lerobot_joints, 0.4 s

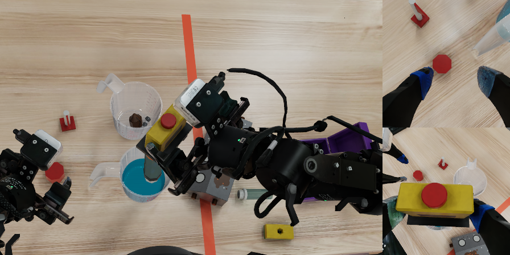R joints 42 18 -73 118 34 -35 -61, 251 103 251, 50 59 -64, 76 -66 -1, 66. L joints 19 -46 -5 80 -26 -44 16, 243 269 87, 52 -41 -75, -60 -80 1, 50. Camera 1 202 865, 37 -20 -91, -8 -98 18
{"right_j1.pos": 41.8, "right_j2.pos": 17.9, "right_j3.pos": -73.0, "right_j4.pos": 117.6, "right_j5.pos": 34.1, "right_j6.pos": -34.9, "right_j7.pos": -60.6, "right_grip.pos": 72, "left_j1.pos": 19.0, "left_j2.pos": -46.4, "left_j3.pos": -5.1, "left_j4.pos": 80.1, "left_j5.pos": -25.9, "left_j6.pos": -43.9, "left_j7.pos": 15.7, "left_grip.pos": 54}

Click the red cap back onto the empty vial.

{"right_j1.pos": 41.8, "right_j2.pos": 17.7, "right_j3.pos": -73.3, "right_j4.pos": 117.8, "right_j5.pos": 33.4, "right_j6.pos": -35.0, "right_j7.pos": -59.7, "right_grip.pos": 27, "left_j1.pos": 18.7, "left_j2.pos": -46.6, "left_j3.pos": -5.4, "left_j4.pos": 79.2, "left_j5.pos": -24.9, "left_j6.pos": -44.2, "left_j7.pos": 13.0, "left_grip.pos": 55}
